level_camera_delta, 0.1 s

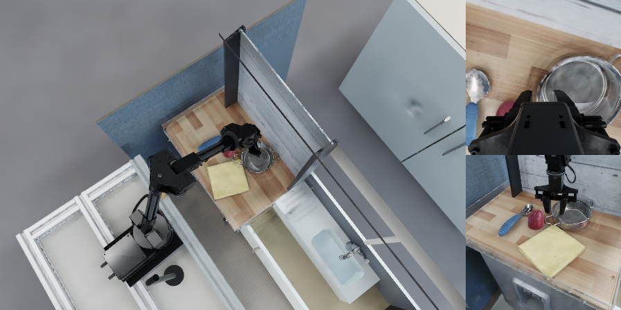R 42 1078 317, 0 100 -1, 77 -1 -64, 25. Camera 1110, 0 96 27, 100 0 0

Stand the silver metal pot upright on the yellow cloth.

R497504503500500501475
